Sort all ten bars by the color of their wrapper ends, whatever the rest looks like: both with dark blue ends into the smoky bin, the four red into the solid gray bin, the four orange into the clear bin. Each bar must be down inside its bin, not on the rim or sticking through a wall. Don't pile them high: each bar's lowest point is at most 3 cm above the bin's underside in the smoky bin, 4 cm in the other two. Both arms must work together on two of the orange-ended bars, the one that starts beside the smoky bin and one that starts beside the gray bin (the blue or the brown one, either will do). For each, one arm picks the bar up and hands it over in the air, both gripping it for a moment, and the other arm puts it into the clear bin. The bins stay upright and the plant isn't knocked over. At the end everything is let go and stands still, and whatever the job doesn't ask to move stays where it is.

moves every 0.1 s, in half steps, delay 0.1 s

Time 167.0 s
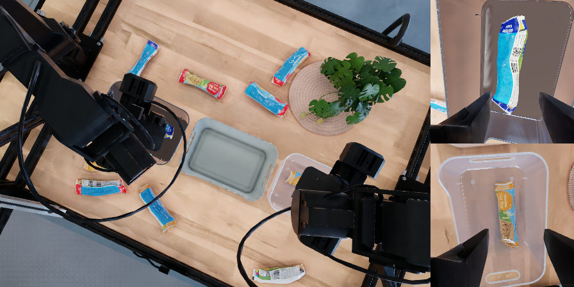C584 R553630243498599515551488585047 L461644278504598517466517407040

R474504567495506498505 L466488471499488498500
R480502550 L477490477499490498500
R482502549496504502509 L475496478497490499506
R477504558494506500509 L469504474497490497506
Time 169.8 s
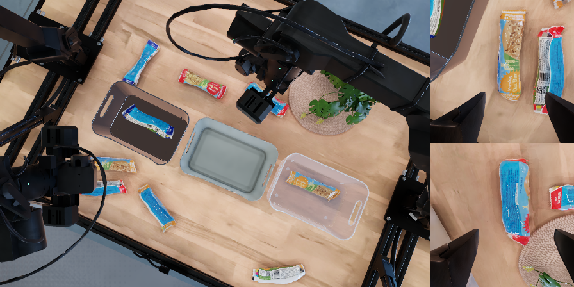C584 R532646295502600498567500574062 L433644253511598514500514401050

hold
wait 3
R510516498500496500500 L499518503500502500500
R519532494500494500500 L495534504
R522554491500490500500 L497554508498504501500
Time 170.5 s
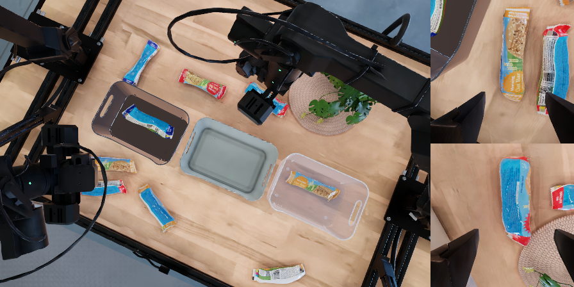C584 R533648294502600498566500575062 L432646254510598515501515401050

R520566491500486500500 L499564509500506500500
R517564493500486500500 L501564508
R509560496500490500500 L507558506
R503560501 L509558507499502498500
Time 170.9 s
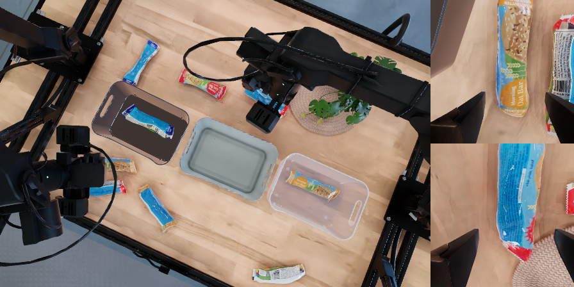C584 R537660292502600498559501581062 L432658256510598514498514401050

R498550501501498502486 L509548505
R500538500500498500486 L505534502
R500520500500498500460 L504518500500500500460
R500510500500500500460 L503512501500500500460
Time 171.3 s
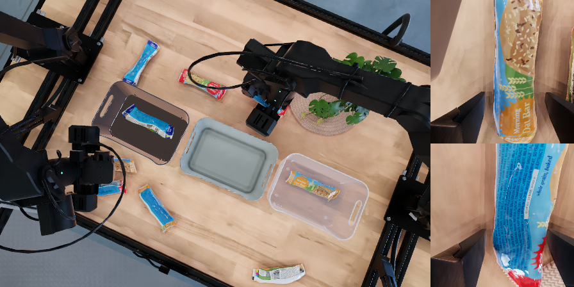C584 R538669292501600498558501582043 L433666257511599513497514401044

R501508497500500500464 L501506502500500500462
R502504499500500500467 L499506503500500500471
R501506497499500498468 L500504500500500500471
R502506499499500498468 L499504503503500501471
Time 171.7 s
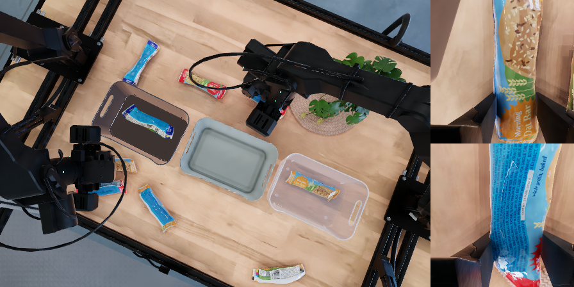C584 R538669292500600499558501582033 L433667257511599512497513401031

R501506497 L501504502
R502506499 L501504502
R501490497 L499488503
R504474498 L496474500
